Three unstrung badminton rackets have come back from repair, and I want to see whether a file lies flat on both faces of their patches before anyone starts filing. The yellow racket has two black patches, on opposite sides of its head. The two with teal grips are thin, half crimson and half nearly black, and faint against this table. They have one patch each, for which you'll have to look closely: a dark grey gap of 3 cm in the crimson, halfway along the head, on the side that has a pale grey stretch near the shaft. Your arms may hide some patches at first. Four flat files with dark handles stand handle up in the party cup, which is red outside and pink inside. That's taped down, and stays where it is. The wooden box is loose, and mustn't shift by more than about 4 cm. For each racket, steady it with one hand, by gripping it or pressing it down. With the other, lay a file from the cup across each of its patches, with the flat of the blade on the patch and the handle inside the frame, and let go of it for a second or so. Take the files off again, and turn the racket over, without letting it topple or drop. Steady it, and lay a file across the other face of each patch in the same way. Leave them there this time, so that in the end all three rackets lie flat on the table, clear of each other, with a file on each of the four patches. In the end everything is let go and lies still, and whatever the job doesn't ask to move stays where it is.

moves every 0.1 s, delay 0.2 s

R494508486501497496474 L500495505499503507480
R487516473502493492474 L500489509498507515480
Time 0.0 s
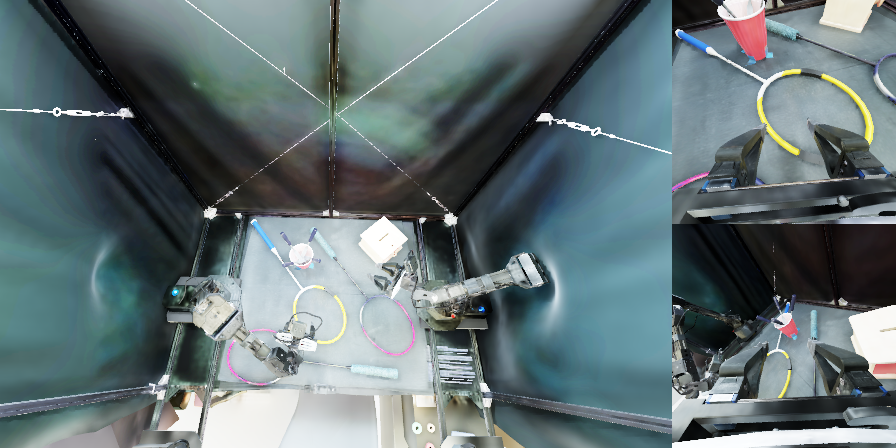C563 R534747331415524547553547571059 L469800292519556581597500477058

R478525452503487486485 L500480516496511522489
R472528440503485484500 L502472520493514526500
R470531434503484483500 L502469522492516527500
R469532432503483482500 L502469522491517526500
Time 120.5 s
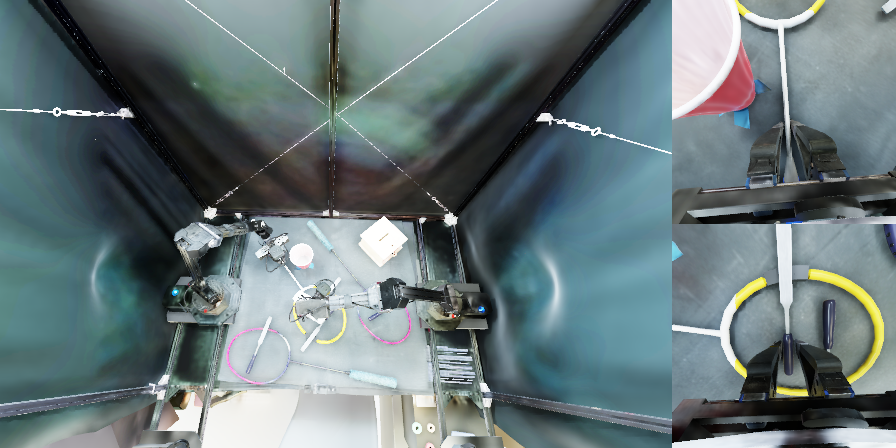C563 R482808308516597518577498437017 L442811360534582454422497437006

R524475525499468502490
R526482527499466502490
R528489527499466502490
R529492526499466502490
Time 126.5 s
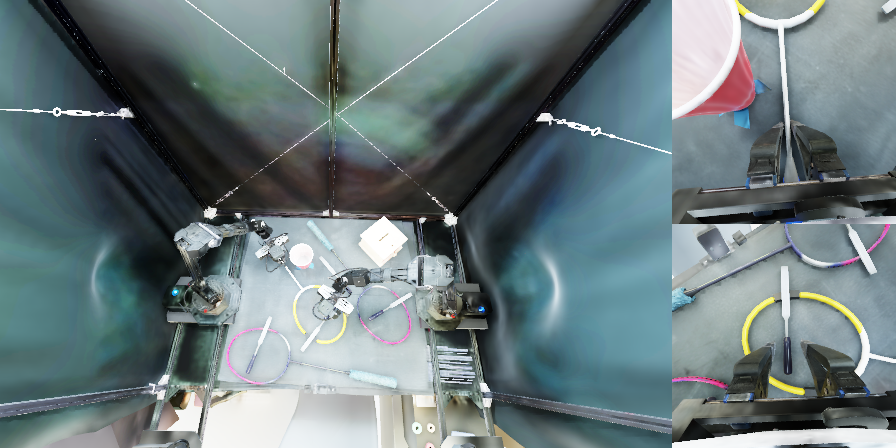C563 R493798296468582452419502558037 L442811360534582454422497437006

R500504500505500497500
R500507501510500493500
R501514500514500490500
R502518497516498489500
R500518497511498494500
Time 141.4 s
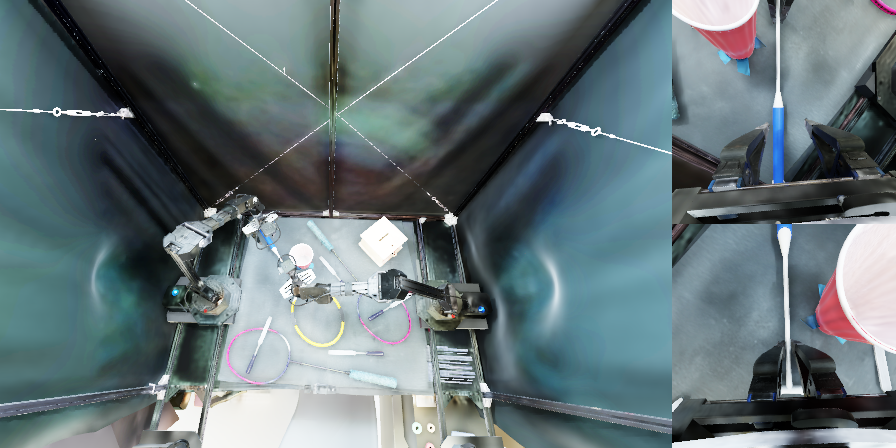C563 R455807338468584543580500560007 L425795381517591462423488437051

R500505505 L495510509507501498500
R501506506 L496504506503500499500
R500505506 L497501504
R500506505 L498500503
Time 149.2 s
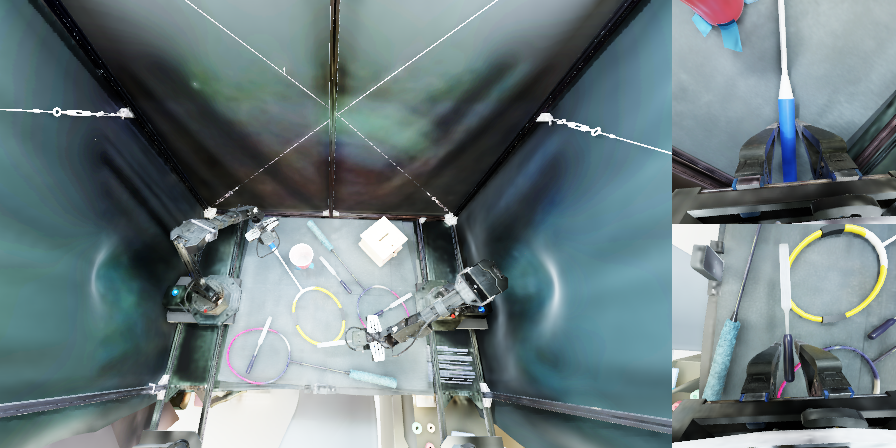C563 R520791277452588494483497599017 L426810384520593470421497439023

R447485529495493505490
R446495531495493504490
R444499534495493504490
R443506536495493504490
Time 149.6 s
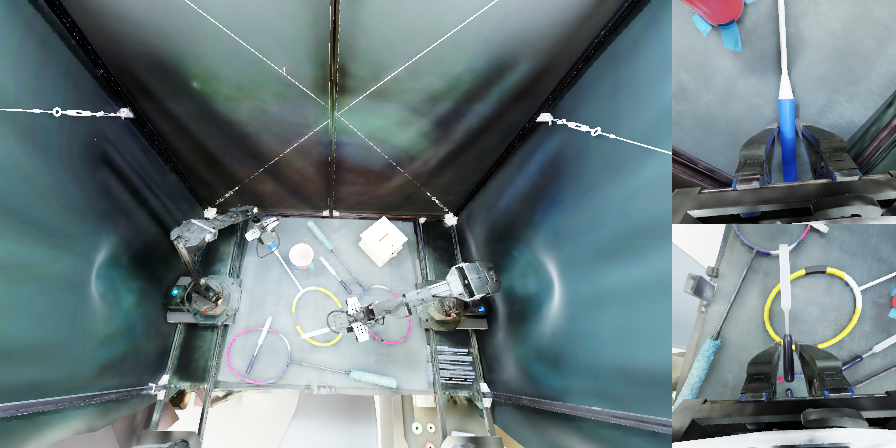C563 R502788290451586484467499594017 L426810384520593470421497439023

R443511537496493504490
R452517531497494504490
R459519525497495504490
R473522514498497503490
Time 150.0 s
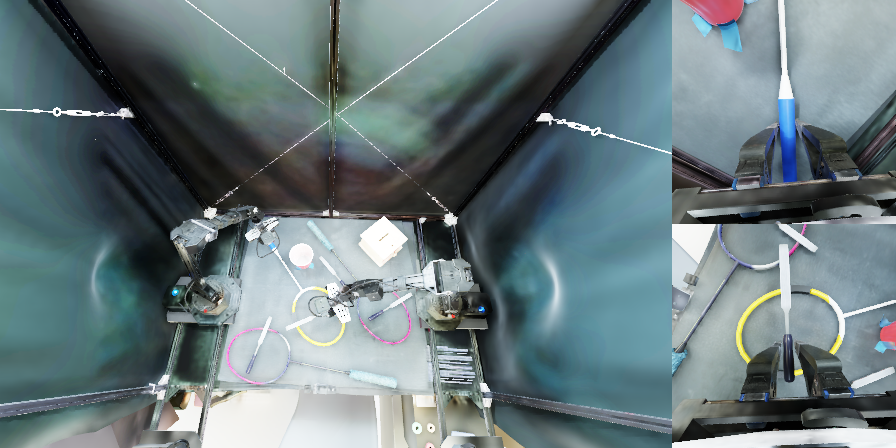C563 R486795303452584476457501590017 L426810384520593470421497439023

R481523507498499503490
R487511503499500503490
R489500503499501503490
R490493503500501504490
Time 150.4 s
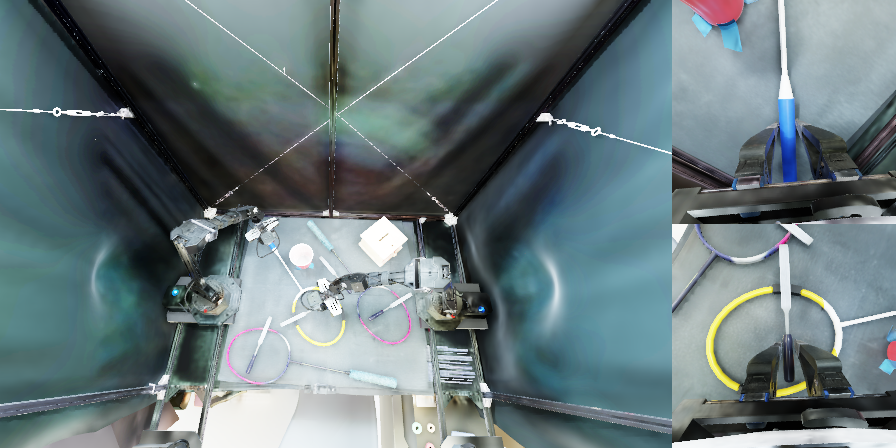C563 R482804305453584473455503589017 L426810384520593470421497439023

R491491502500501504490
R492492503500501503490
R493492502
R493492502
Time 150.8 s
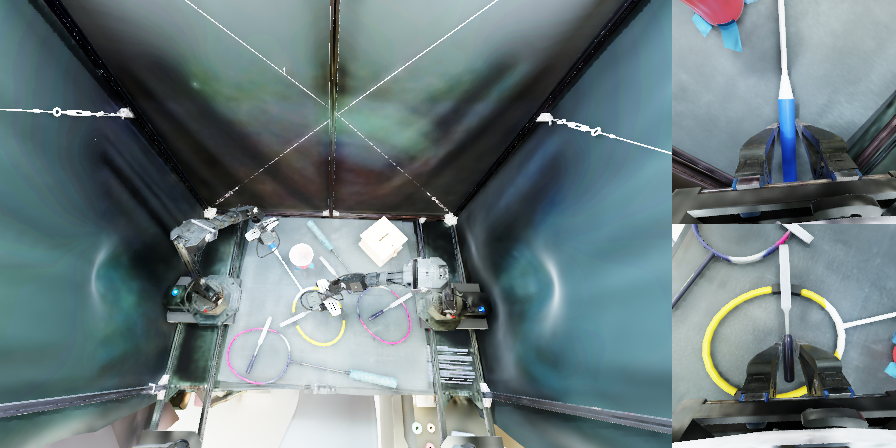C563 R482804305452583473455503589017 L426810384520593470421497439023

R495495502
R497495501
R499498500
hold
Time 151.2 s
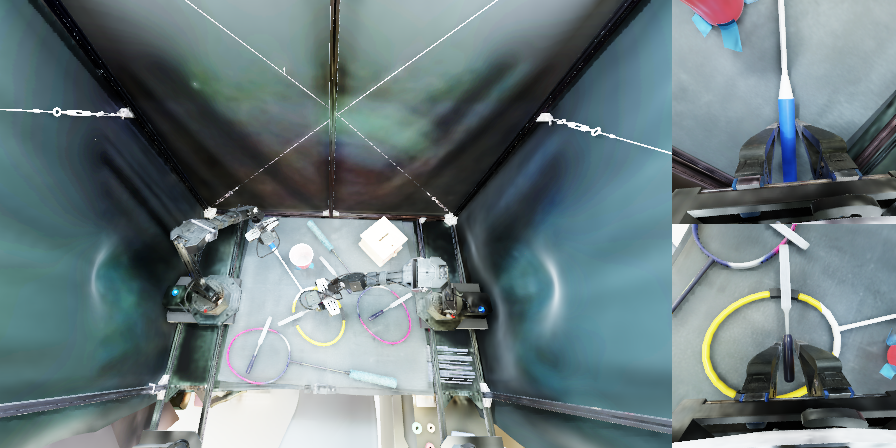C563 R480803305450583473455502589017 L426810384520593470421497439023

R499498501
R499498501
R500498501
R500498500
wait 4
R500505499501500499490
R500512498
R500514497
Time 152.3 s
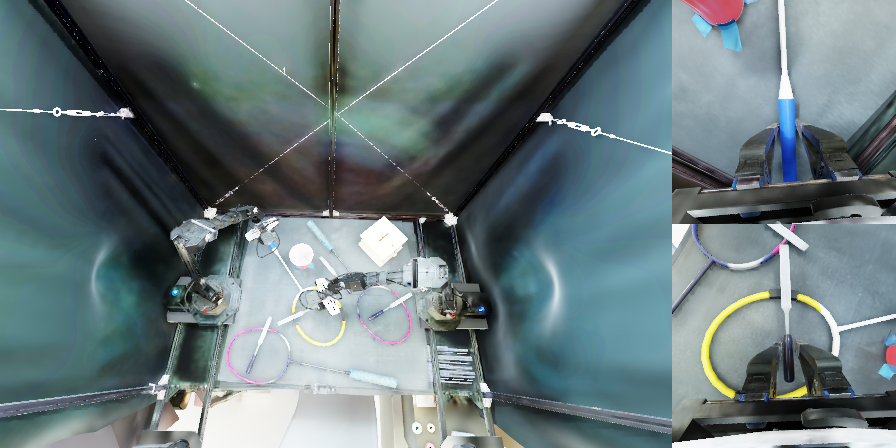C563 R480802306450583474455501589017 L426810384520593470421497439023

R501517497
R502520496
R504522496499500497490
R504519496500500497490
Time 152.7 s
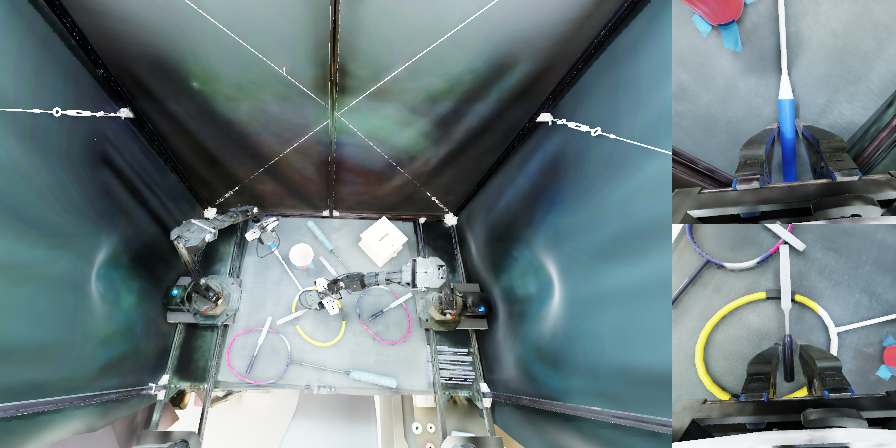C563 R479804306449582475456500590017 L426810384520593470421497439023

R505514496500500497490
R505512495499500497490
R505512495499500497490
R505512495499500497490
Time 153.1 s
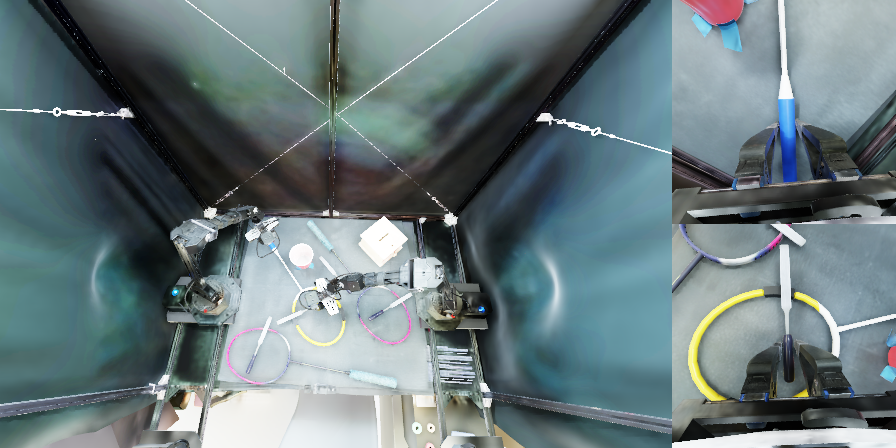C563 R479806307449582475456500590017 L426810384520593470421497439023

R505511495499500497490
R504509495499499497522
R504507496500499498523
R502503497500499499518
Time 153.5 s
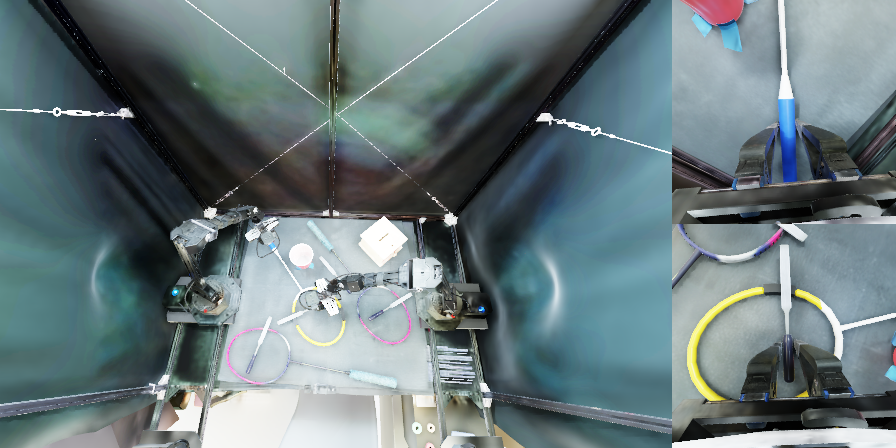C563 R479808306450583475456501590020 L426810384520593470421497439023

hold
hold
hold
hold
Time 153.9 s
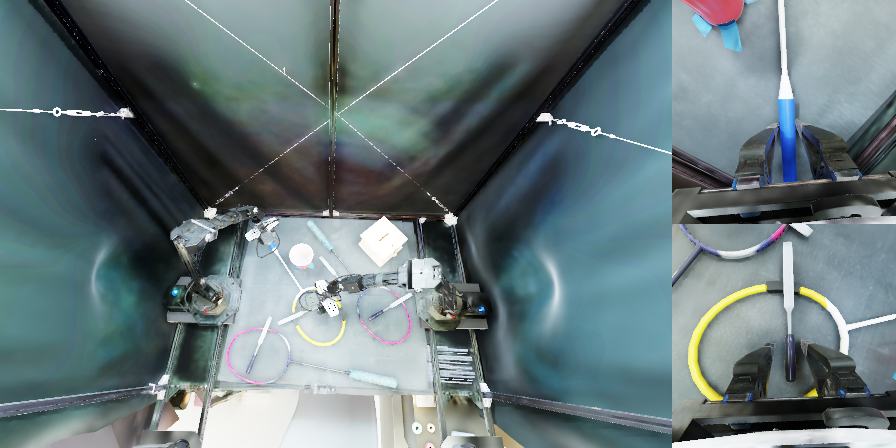C563 R480808305451583474456502590038 L426810384520593470421497439023

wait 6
R501486501500501501500
R502471504
R509465511496510497500
R516466519493519492500
R522475528492526488500
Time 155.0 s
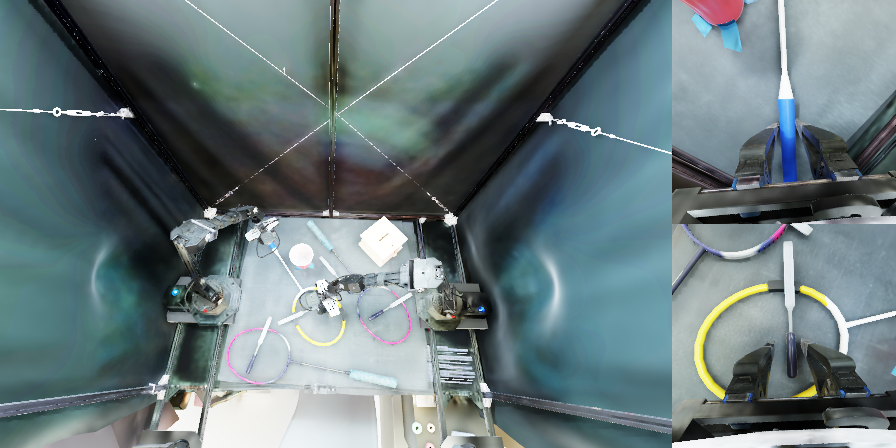C563 R483803306454585474463508593038 L426810384520593470421497439023

R525480532493528486500
R525484533496529486500
R526486532497529486500
R525488531500529487500
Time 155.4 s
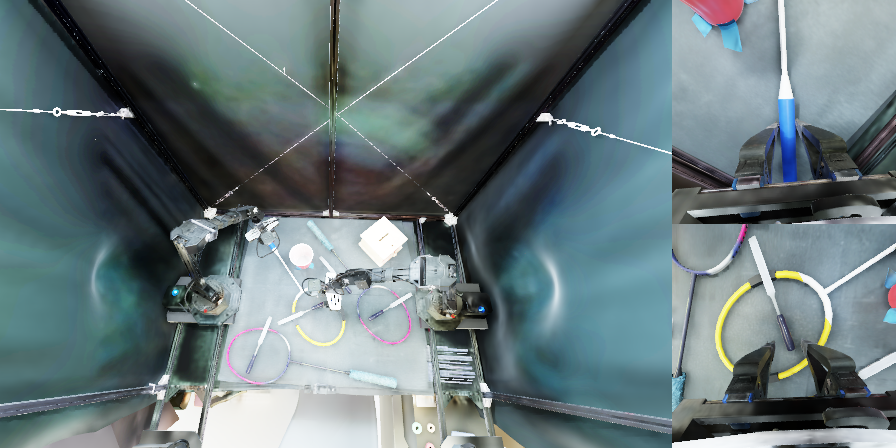C563 R490799314462590480497521598038 L426810384520593470421497439023

R525490531501530487500
R524492532503531488500
R525493531504531489500
R524493531507530491500
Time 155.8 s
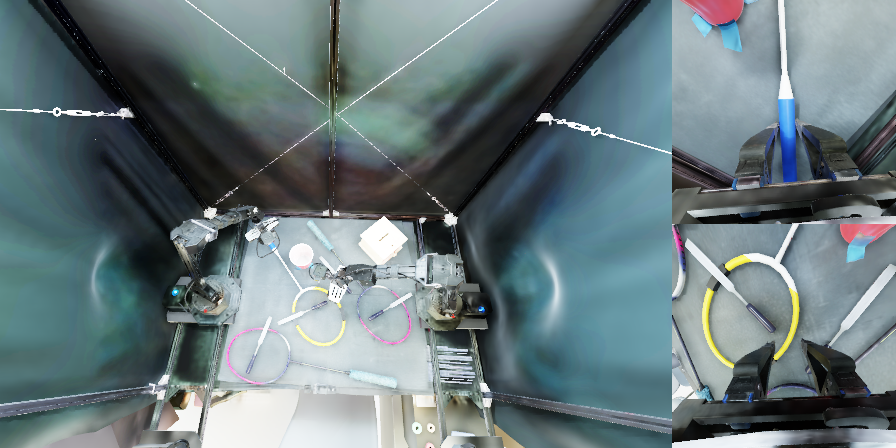C563 R499798323474596491539519590038 L426810384520593470421497439023

R525494530508530491500
R519498524508523493500
R514504518507517494500
R507503512505509497500
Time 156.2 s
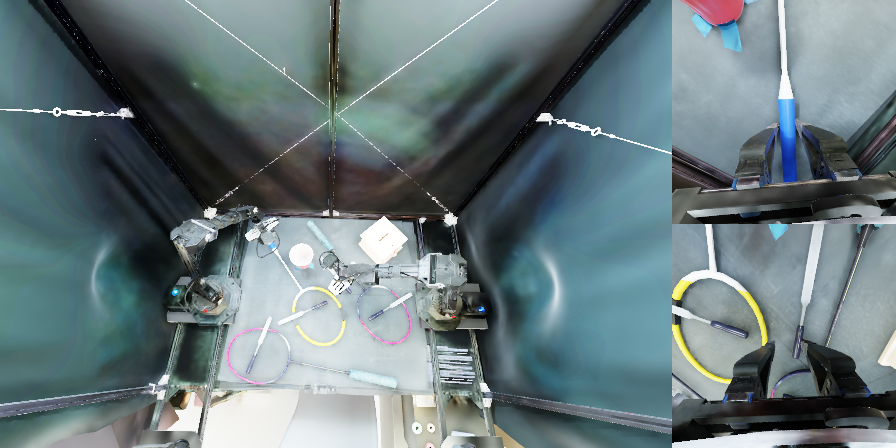C563 R507798332486599506571506570038 L426810384520593470421497439023

R504503506502503498500
R501502503
R500501502
R500500502
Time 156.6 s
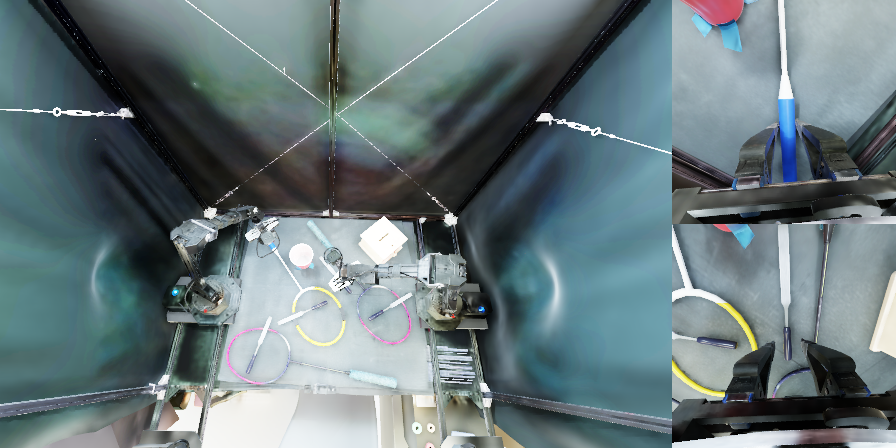C563 R509799334490599510577502564038 L426810384520593470421497439023

R500500502
R500501503
R499500502
hold
hold
hold
R499498501
R499498501
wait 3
R500510500
R501520498500499500500
R503525498
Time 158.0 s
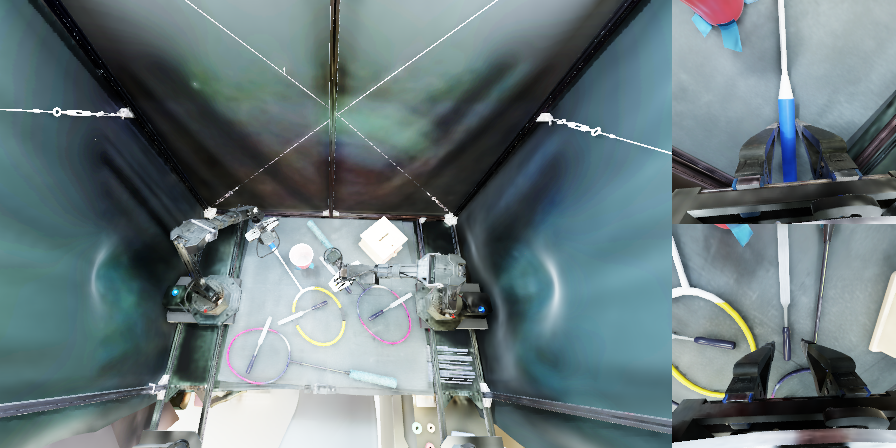C563 R509800334489599511577502564038 L426810384520593470421497439023

R505523497
R505520497
R505518498
R505513498
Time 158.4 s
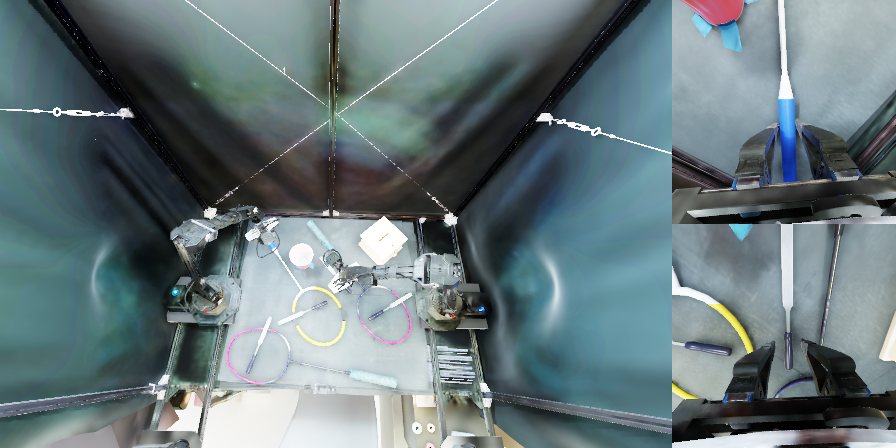C563 R509806335489599511576502565038 L426810384520593470421497439023

R505508498
R505505498
R505504497
R505504498
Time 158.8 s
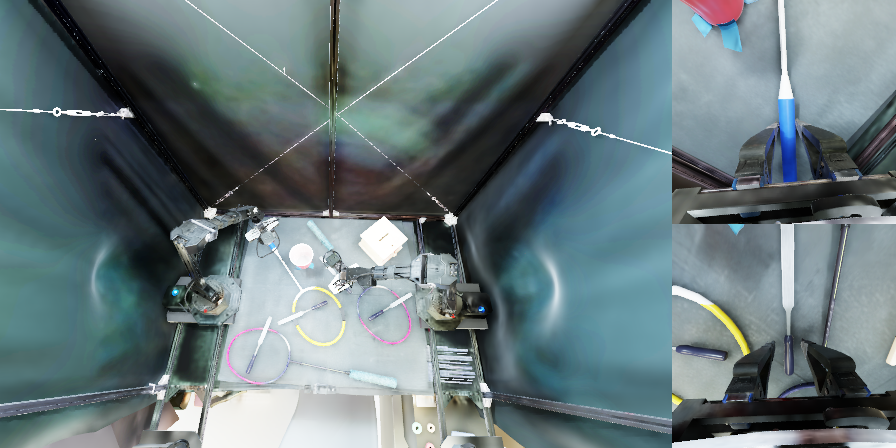C563 R509808335489599511576502565038 L426810384520593470421497439023

R504504498
R501502498500500500462
R501501498500500500462
R501500498500500500477
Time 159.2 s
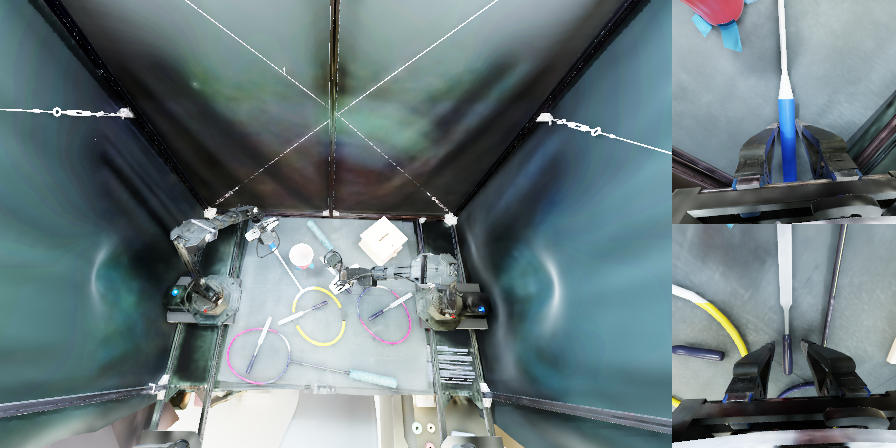C563 R510809334490599511576501565024 L426810384520593470421497439023

R500500499500500500484
R500500498500499500484
R499499498500499500484
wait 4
R499486498500502500490
R498473496500504500490
R489467488501516501490
